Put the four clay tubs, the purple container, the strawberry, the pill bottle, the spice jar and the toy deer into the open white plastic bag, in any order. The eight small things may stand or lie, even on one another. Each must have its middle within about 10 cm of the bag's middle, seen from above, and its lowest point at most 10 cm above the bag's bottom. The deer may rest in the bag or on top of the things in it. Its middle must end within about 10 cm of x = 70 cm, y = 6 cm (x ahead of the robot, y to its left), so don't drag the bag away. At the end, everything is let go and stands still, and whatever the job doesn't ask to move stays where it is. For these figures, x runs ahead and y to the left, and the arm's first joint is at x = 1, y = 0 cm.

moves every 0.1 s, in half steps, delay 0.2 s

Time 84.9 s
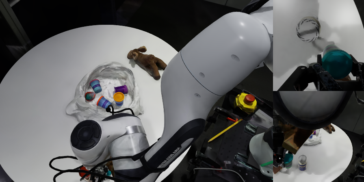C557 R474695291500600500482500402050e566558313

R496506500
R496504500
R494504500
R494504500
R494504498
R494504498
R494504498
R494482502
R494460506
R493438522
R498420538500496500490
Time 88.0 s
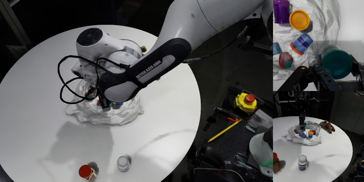C557 R470680353499600500529500404050e573556335

R478520593500478500490
R478526593502478500490
R476534591502480500490
R476540591502482498490
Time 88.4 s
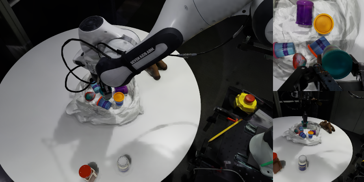C557 R469682367499600499539499408050e572560341

R476554585502484498490
R474564581504486498490
R477576563504490498490
R480578547504494498490
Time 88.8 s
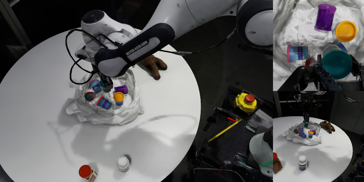C557 R467687379499600498547499412050e570567346

R483566531504496498490
R485556523506498500490
R485546519506498500490
R487538517508498502490
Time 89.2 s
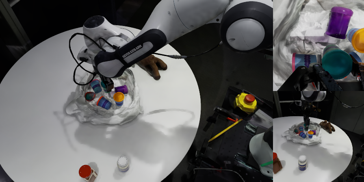C557 R467698384500600497549497413050e566575351

R485530517508498502490
R487528515508498504490
R489524515508498504490
R491524512508498502490
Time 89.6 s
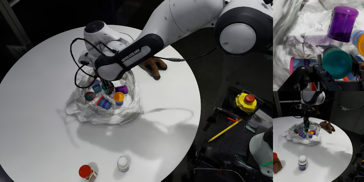C557 R466703384501600496549496413050e565579352

R493522512508498502490
R495518512508498502490
R497512512508498502490
R497510512508498502490
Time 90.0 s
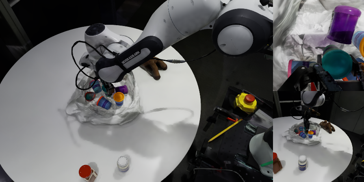C557 R467706384501600496549496413050e564580352

R495508512508498504490
R495508512508498504490
R495508512508498502490
R496508510508498502514
